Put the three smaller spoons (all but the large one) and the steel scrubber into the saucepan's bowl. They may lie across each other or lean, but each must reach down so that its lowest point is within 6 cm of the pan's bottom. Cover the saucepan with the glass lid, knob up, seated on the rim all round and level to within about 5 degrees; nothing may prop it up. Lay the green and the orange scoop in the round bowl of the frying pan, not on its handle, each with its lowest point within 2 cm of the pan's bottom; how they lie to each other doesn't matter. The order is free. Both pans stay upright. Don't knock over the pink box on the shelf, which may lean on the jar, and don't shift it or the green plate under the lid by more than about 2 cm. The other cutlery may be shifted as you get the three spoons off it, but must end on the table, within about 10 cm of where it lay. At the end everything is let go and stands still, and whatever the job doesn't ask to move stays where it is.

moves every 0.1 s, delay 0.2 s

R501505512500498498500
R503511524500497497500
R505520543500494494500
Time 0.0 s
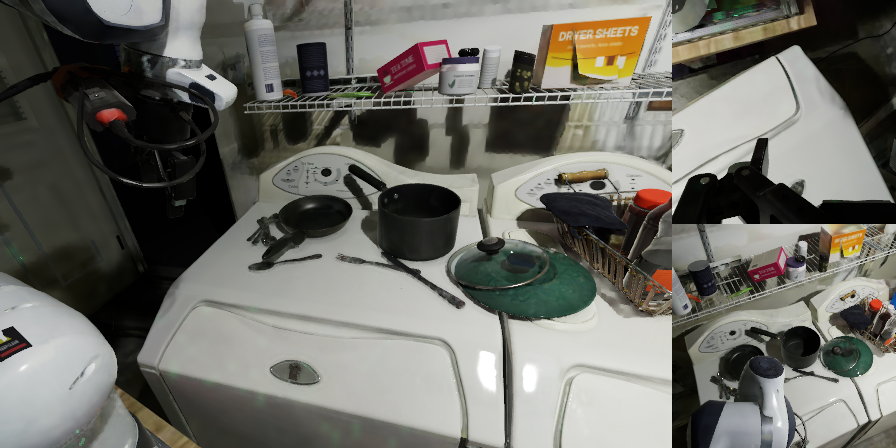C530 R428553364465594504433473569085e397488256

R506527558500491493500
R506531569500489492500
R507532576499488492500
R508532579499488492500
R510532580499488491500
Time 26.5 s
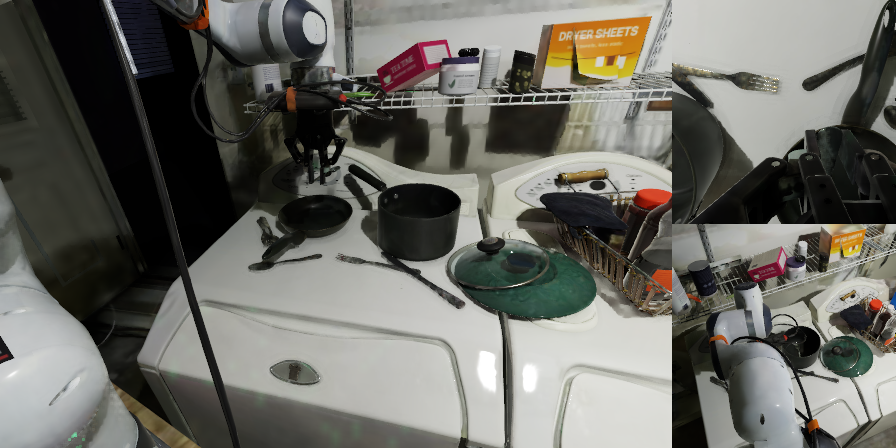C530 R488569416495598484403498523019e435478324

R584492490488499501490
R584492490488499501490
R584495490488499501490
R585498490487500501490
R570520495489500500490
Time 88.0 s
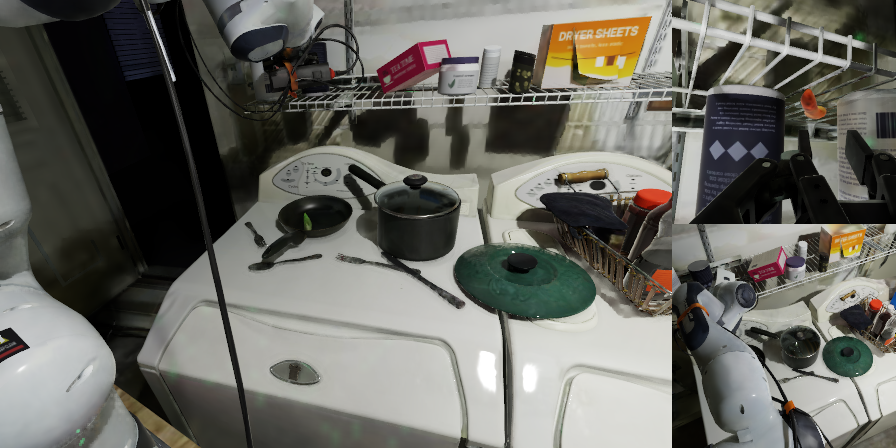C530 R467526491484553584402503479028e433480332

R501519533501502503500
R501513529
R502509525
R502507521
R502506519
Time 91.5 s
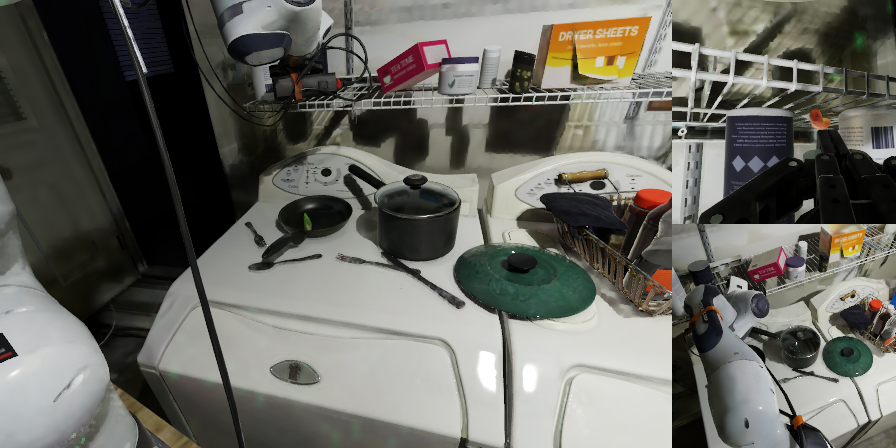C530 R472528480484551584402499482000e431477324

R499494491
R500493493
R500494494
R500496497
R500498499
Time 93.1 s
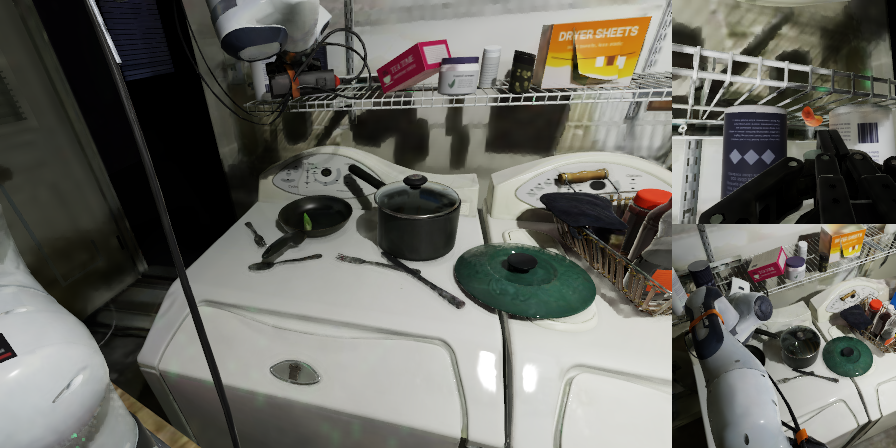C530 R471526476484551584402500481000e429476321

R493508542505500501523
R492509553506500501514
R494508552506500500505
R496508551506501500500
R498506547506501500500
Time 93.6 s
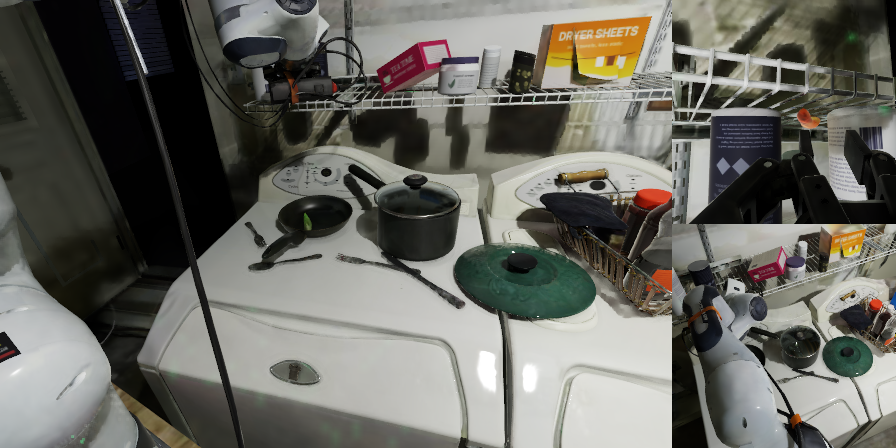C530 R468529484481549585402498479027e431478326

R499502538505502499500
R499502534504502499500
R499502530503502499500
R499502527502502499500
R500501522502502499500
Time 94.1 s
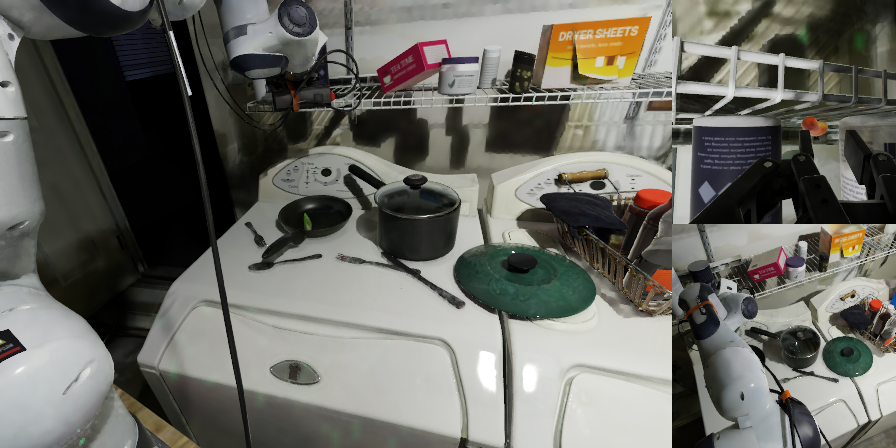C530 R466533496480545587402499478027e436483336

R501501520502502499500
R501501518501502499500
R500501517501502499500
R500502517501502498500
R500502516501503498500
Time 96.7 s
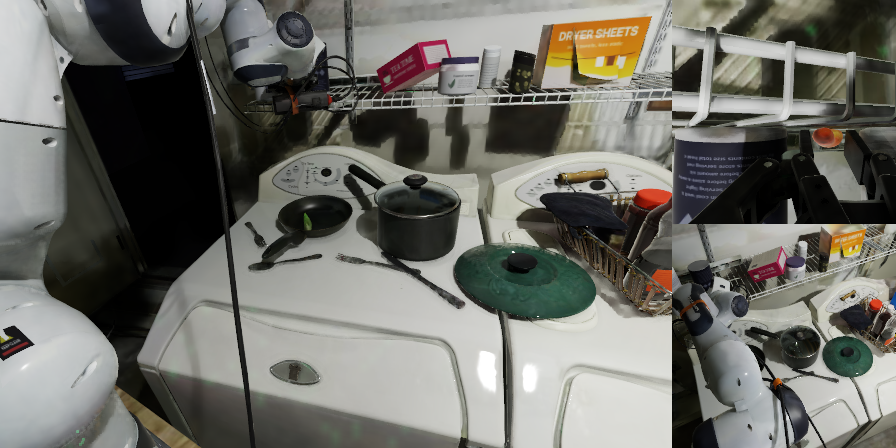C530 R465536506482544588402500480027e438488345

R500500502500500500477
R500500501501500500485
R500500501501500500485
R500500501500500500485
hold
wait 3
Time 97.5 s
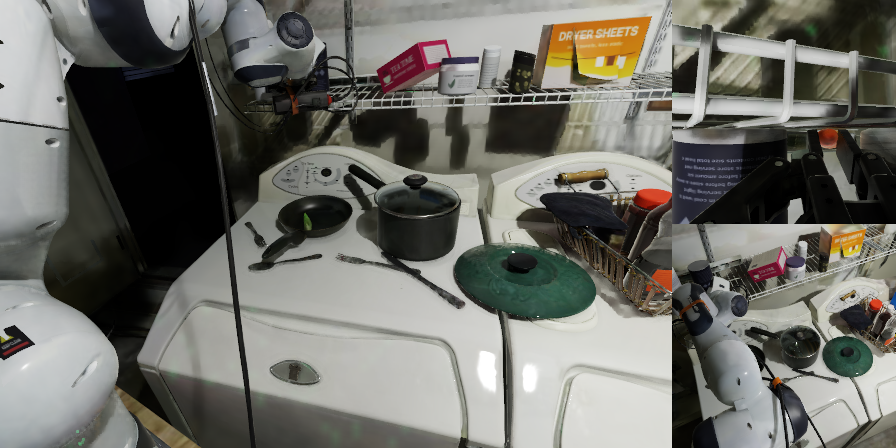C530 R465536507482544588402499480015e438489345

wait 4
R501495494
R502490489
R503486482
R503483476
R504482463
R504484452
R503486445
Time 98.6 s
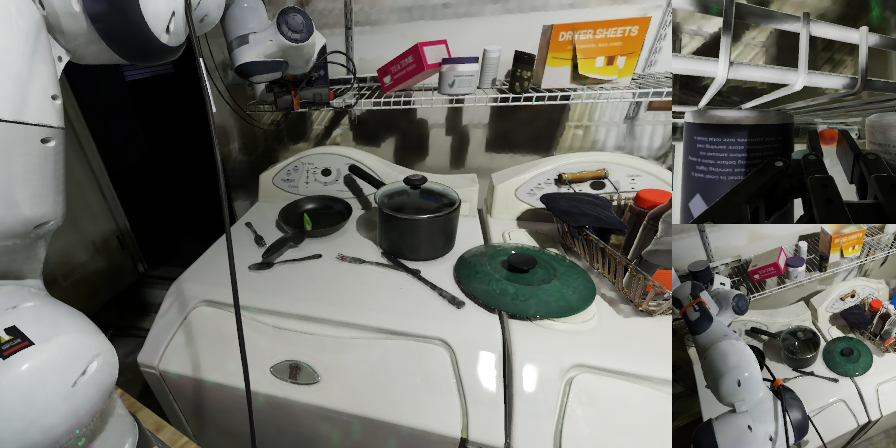C530 R467532506483543589402501481015e438488344

R502488442
R498493453499497500490
R494498465499497499490
R492503476499496499490
R491505483499496499490
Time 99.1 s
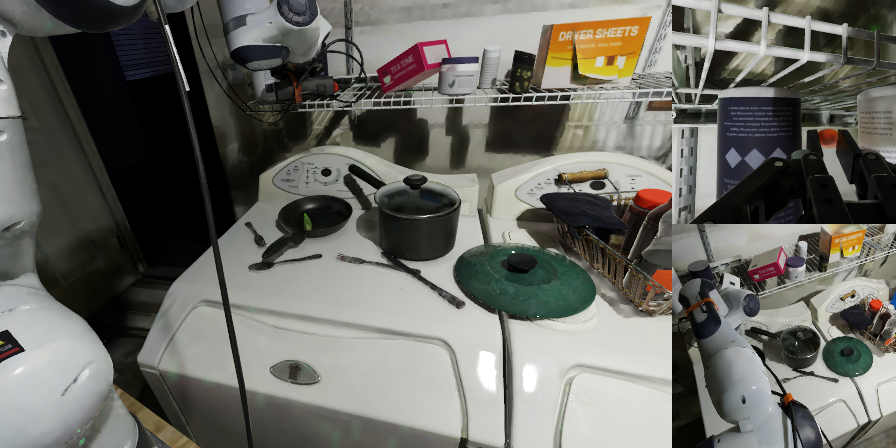C530 R471526493485543589401499483015e435481334

R493505486500496500490
R494503487500497500490
R495501489
R497499491
R497498495
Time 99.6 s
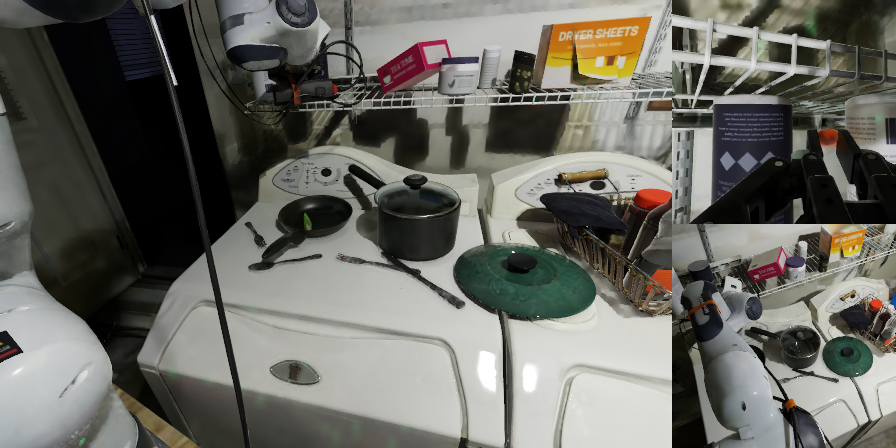C530 R470528490483544588402499481015e434480331

R498499498
hold
R498501503
R498501503
R498501503
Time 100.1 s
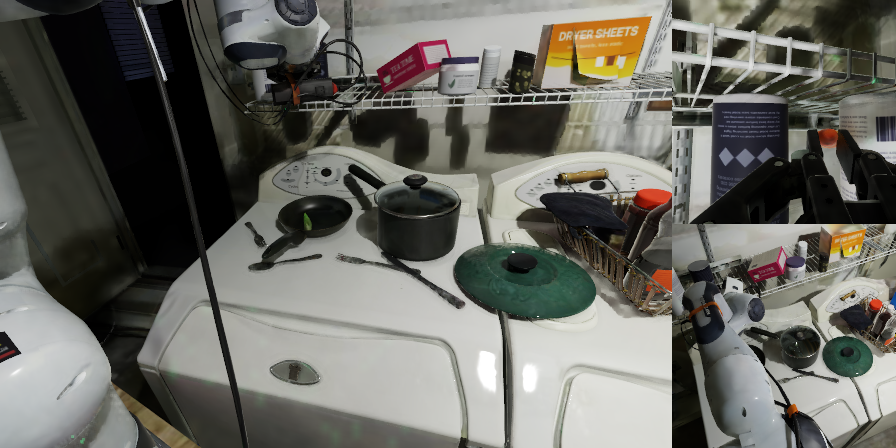C530 R469527488482544588402500481015e433479329

R498501503
R498501503
R499501503
R499501503
R500501503
R500501502
R501501502
R501500502
R501500502
R501499502
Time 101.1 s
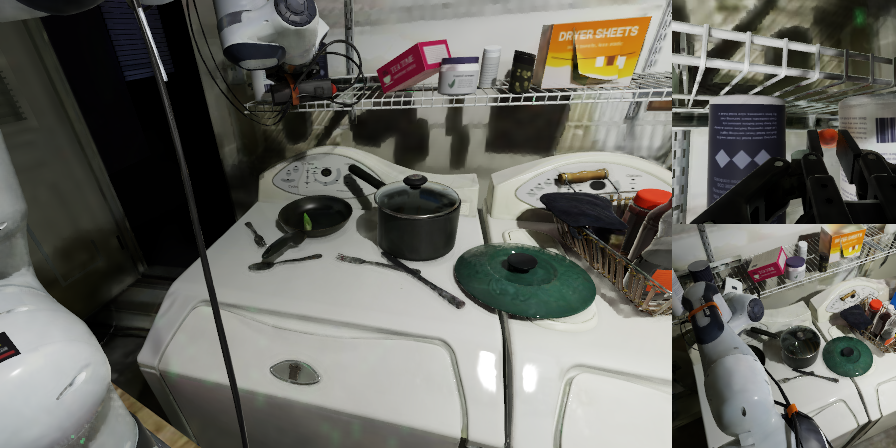C530 R468527488482544588402499480015e433479329

R501499502
R502498502
R504497488
R507497474
R511496452
R514496432
R515497418
R514499410
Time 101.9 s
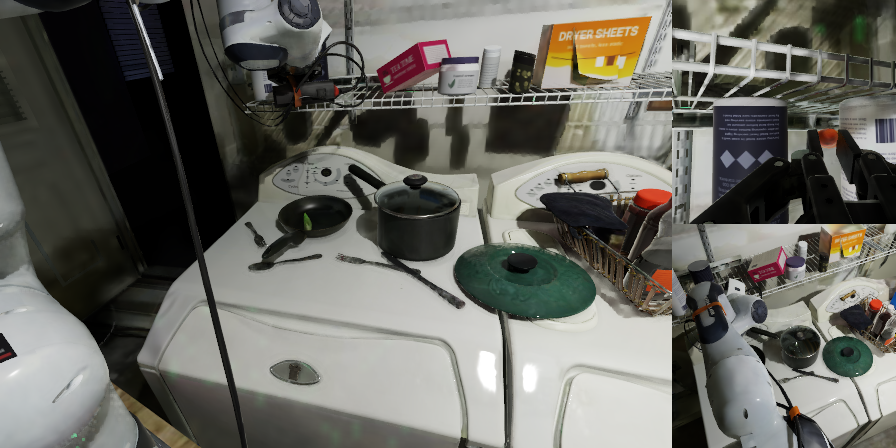C530 R471527483481543588402499480015e431477325

R513518415497500499490
R511537423495500498490
R510559440493501498490
R509573454492501499490
R509580465492501499490
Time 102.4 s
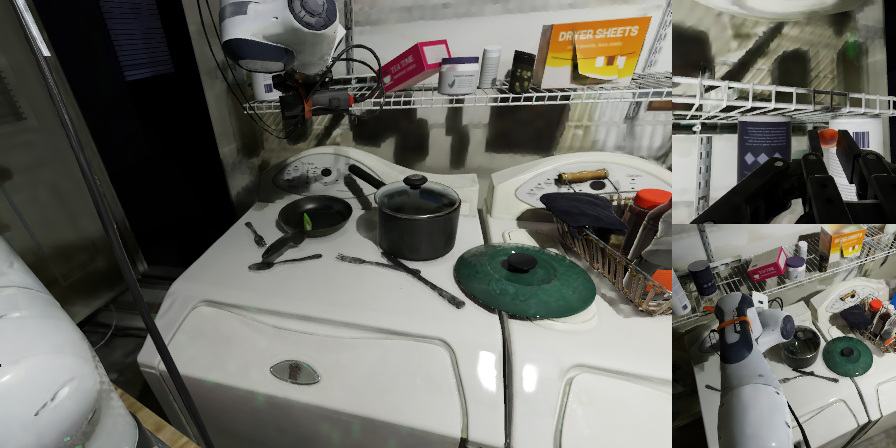C530 R477532461482545587402500479015e426473313

R512582471492501499490
R515582475492501498490
R518583477492502497490
R520583478492502497490
R520583479492502497490
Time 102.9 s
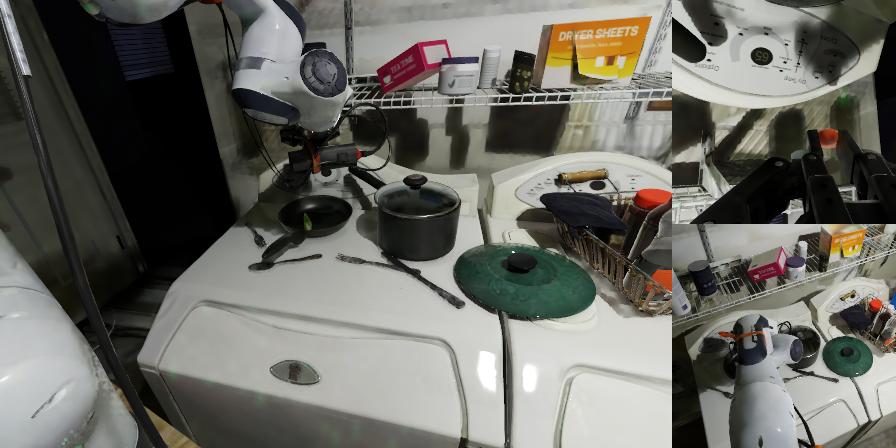C530 R479564449481554582402499478015e430475316

R517578483493502497490
R515574487494503497490
R512565492496503498490
R511556496497502498490
R511543499498502498490
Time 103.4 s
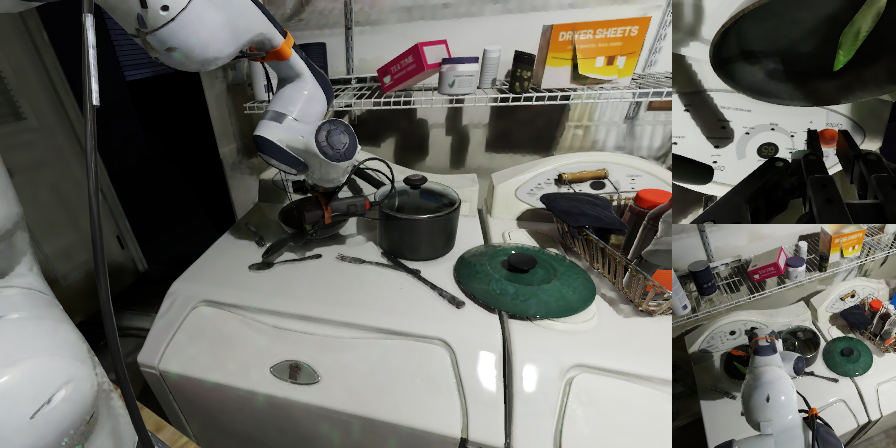C530 R481590445481560578402498478015e438478325

R512534499499502497490
R512520498499503497490
R511511497499503497490
R511504496499502498517
R511501495498502498517
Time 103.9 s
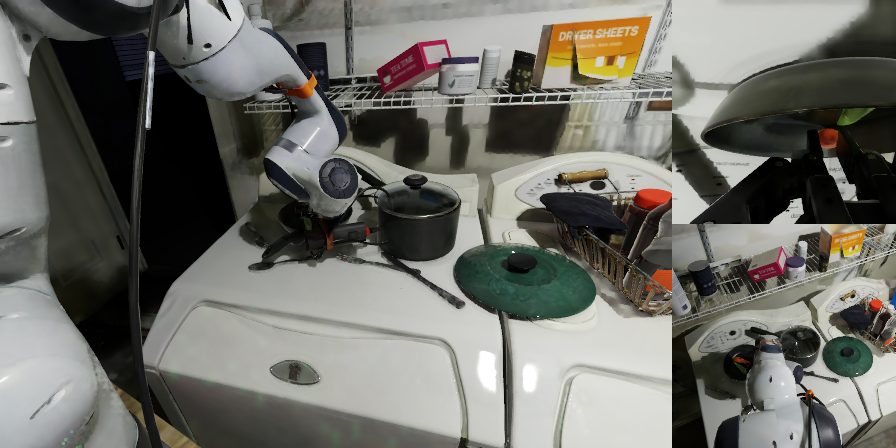C530 R482605445481560578402498478015e444483333

R510500495498502498517
R509501494498502498509
R507502494498502498500
R503501496
R500501497
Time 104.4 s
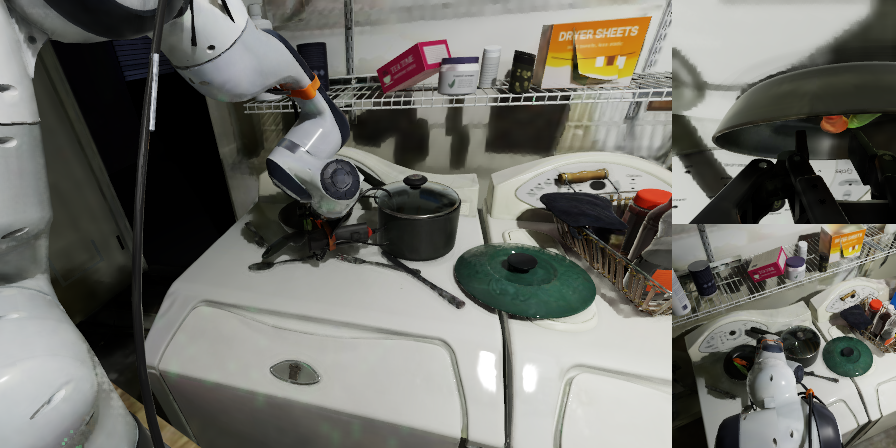C530 R484605445483560578402499479032e444484334

R498500499
R498499499
R499499499
R499499498
R500498498
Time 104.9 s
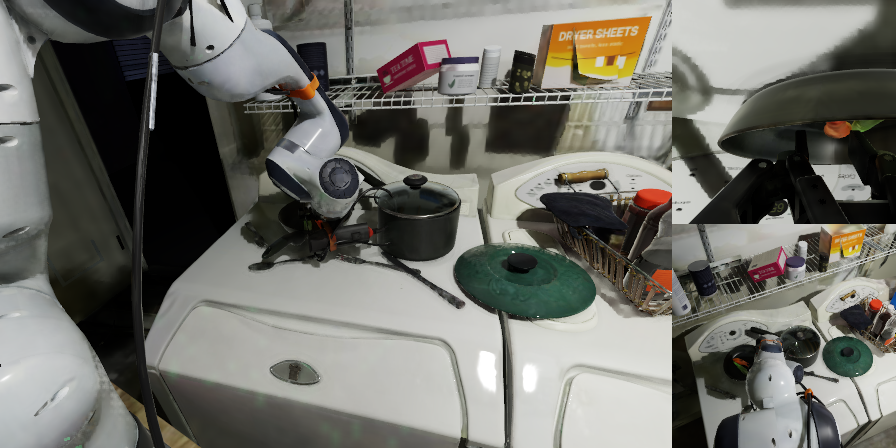C530 R484606445484562577402500480032e444483333

R499498499
R499498499
R499498499
R499499499
R499499499
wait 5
R500489497
R501478495
R501460490498500500540
R502446484495500500540
R502436478488501499540
R502431474483502497540
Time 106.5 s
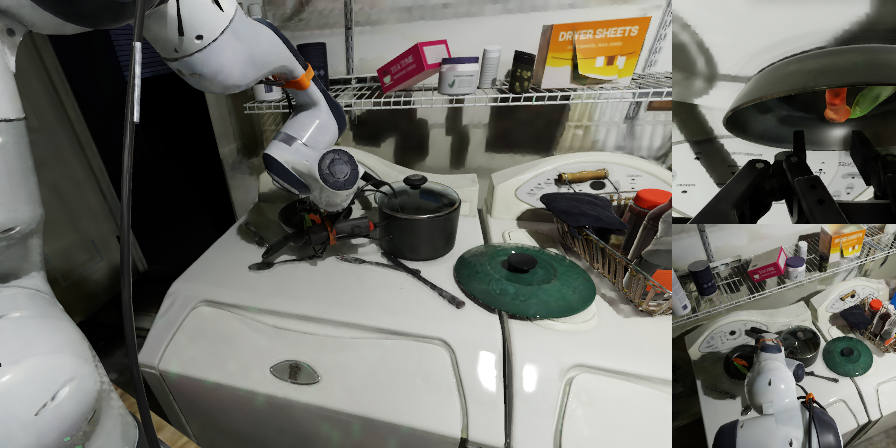C530 R485599444485562577402500480040e441481330

R502431472479503496532
R501434472478504496523
R501447474480504497514
R500459476483503498505
R501479482488502500500
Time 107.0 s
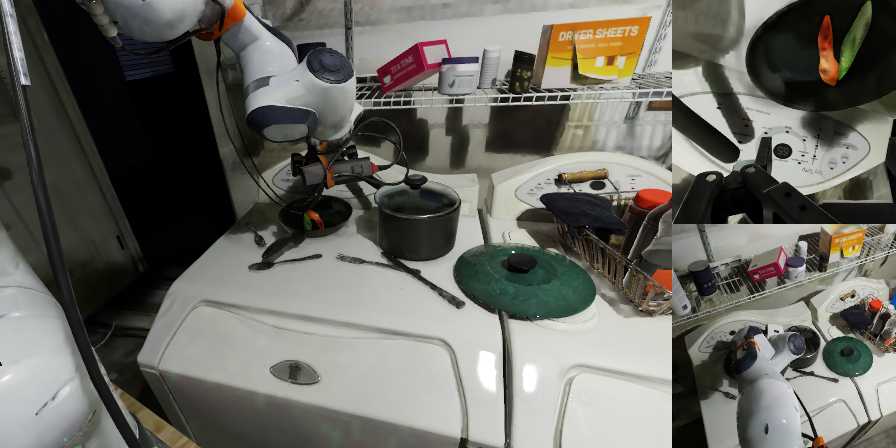C530 R487573437489577562402501481082e429474315

R504493488492502501500
R505503493495501501500
R505507496495500501500
R504507497496500501500
R504506497496500501500
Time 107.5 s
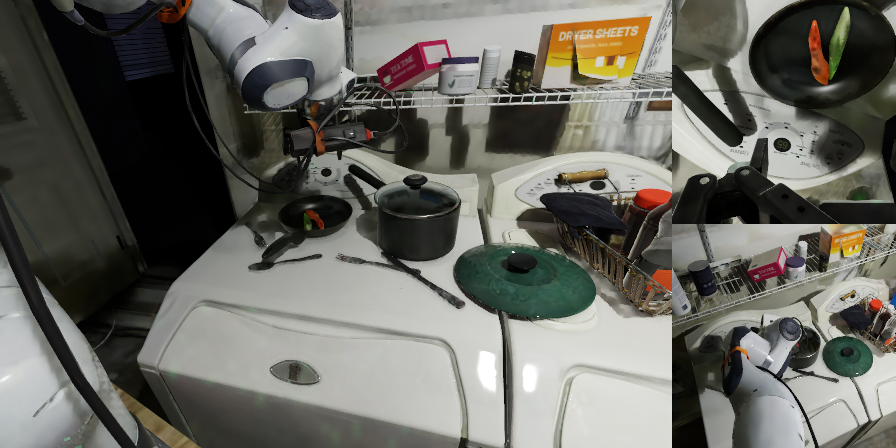C530 R486564432492583555401501483085e424473307

R504505499
R504503501
R503501504
R502499505
R500499504
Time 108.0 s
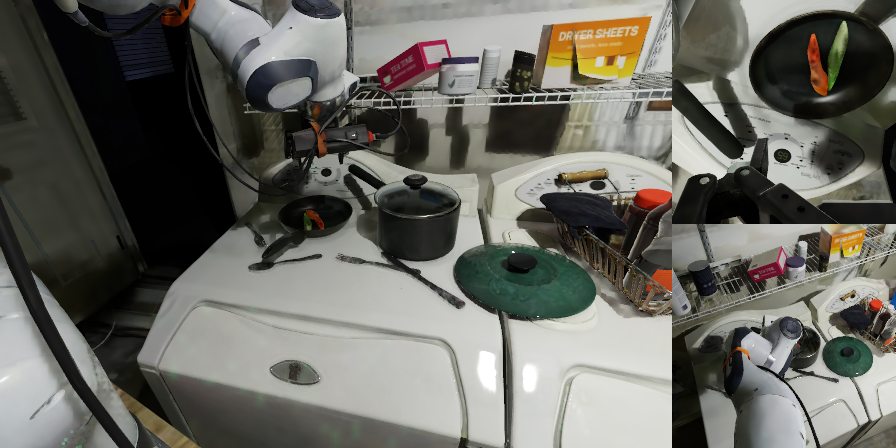C530 R487566431491585552401500484085e425473308

R500499502
hold
hold
hold
hold
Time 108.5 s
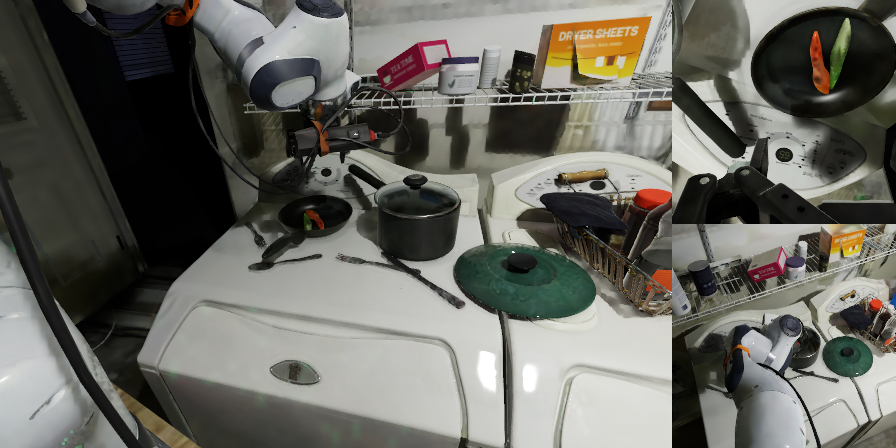C530 R487566432491585552401500483085e426473309

hold
hold
hold
hold
hold
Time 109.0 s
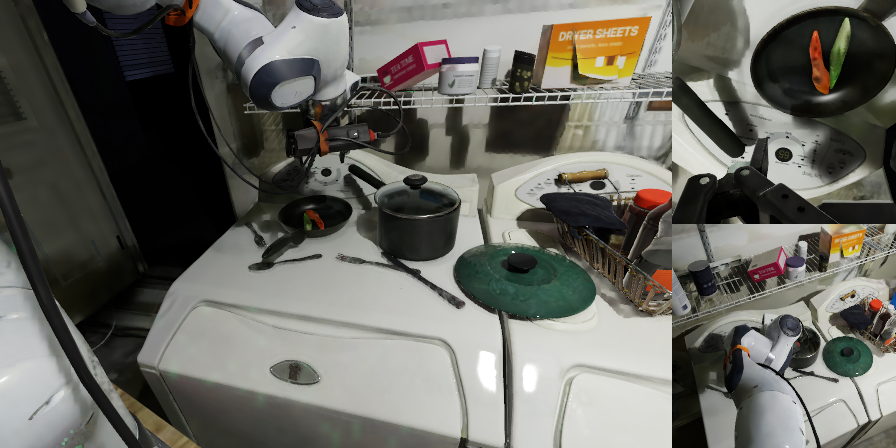C530 R487566432491585552401500483085e425473309

hold
hold
hold
hold
hold
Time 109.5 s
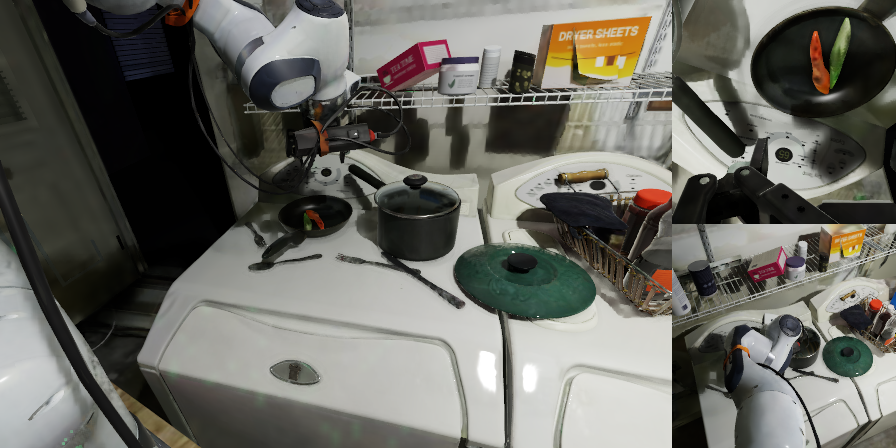C530 R487566432491585552401500483085e425473309

done
